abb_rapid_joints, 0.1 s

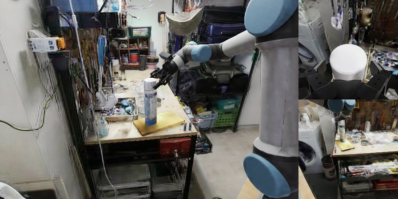R joints -208 -74 99 -106 -34 -101, 643 37 249, 31 77 -56, 93 -37 -1, 85. Camera 72 615 560, 64 -63 -44, -71 -71 -1
MoveAbsJ [-208.3,-73.7,99.4,-106.0,-34.5,-101.1], vmax, fine, tool0;
g_MoveTo 84.9;

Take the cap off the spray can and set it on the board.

MoveAbsJ [-208.2,-74.0,99.4,-106.0,-34.4,-101.1], vmax, fine, tool0;
g_MoveTo 85.0;
